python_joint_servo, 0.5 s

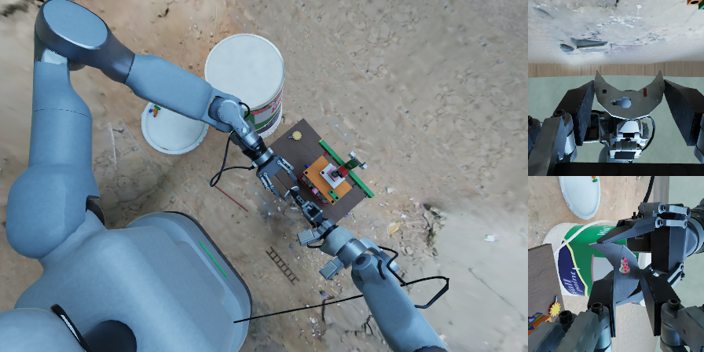R joints 53 66 -142 104 -19 14 54, 378 -3 414, 0 92 -38, 0 38 92, 21. L joints -26 -34 99 -103 116 20 -29, 378 3 398, 2 -93 -36, 100 3 -1, 55. Camera 274 3 1205, 9 11 -99, 77 -64 0
right.servo_j([0.920, 1.157, -2.481, 1.808, -0.329, 0.249, 0.941])
right.gripper.move(0.021)
left.servo_j([-0.455, -0.588, 1.723, -1.800, 2.024, 0.353, -0.507])
left.gripper.move(0.055)

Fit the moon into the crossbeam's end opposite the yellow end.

right.servo_j([0.940, 1.117, -2.516, 1.806, -0.417, 0.232, 0.995])
right.gripper.move(0.034)
left.servo_j([-0.455, -0.591, 1.723, -1.799, 2.022, 0.352, -0.507])
left.gripper.move(0.014)
